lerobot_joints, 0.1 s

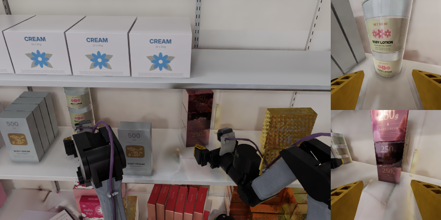R joints 28 100 35 67 1 0, 408 -3 80, 89 46 3, 46 -89 0, 92. L joints 30 114 52 58 8 1, 474 462 45, 93 36 -7, 36 -93 0, 92. Camera -348 123 662, 86 3 -51, 4 -100 0
{"right_j1.pos": 28.3, "right_j2.pos": 99.9, "right_j3.pos": 34.8, "right_j4.pos": 66.8, "right_j5.pos": 1.2, "right_j6.pos": 0.1, "right_grip.pos": 99, "left_j1.pos": 29.5, "left_j2.pos": 113.6, "left_j3.pos": 51.8, "left_j4.pos": 57.8, "left_j5.pos": 8.3, "left_j6.pos": 0.6, "left_grip.pos": 99}

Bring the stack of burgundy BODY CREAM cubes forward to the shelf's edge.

{"right_j1.pos": 28.5, "right_j2.pos": 104.4, "right_j3.pos": 37.2, "right_j4.pos": 61.9, "right_j5.pos": 4.4, "right_j6.pos": 0.9, "right_grip.pos": 100, "left_j1.pos": 29.5, "left_j2.pos": 113.6, "left_j3.pos": 51.8, "left_j4.pos": 57.8, "left_j5.pos": 8.3, "left_j6.pos": 0.6, "left_grip.pos": 100}
